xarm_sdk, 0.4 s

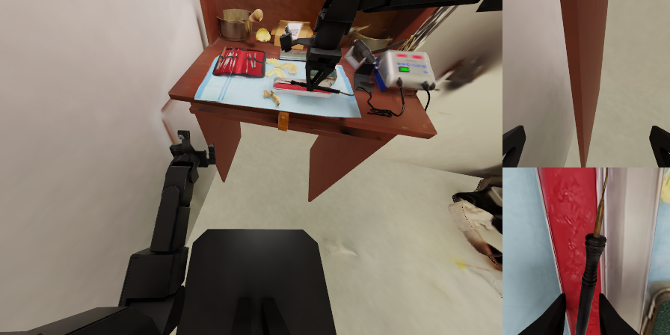R 624 -144 27, 0 0 -100, 98 -22 0, 27. L 559 222 -171, 94 -2 -34, -3 -100 -1, 99. Base. Camera 217 27 254, 50 -1 -87, 0 -100 1
right.set_servo_cartesian([624.2, -143.9, 27.4, 180.0, -0.1, 77.3])
right.set_gripper_position(228)
left.set_servo_cartesian([558.7, 222.3, -171.1, -177.9, -70.2, -3.6])
left.set_gripper_position(846)
base.move(0.0, 0.0, 0.0)

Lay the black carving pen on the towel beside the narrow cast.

right.set_servo_cartesian([625.6, -144.6, 27.4, 179.9, 0.0, 77.0])
right.set_gripper_position(238)
left.set_gripper_position(845)
